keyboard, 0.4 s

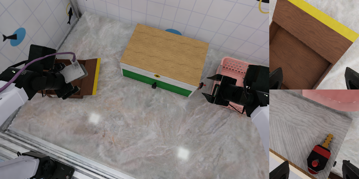R 285 624 273, -37 74 56, -25 50 -83, 60. L -244 613 289, 21 89 40, 52 24 -82, 72. Camera 753, 0 92 38, 100 0 0

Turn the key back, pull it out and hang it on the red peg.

R> d30 r47 s33 k1 L> x1
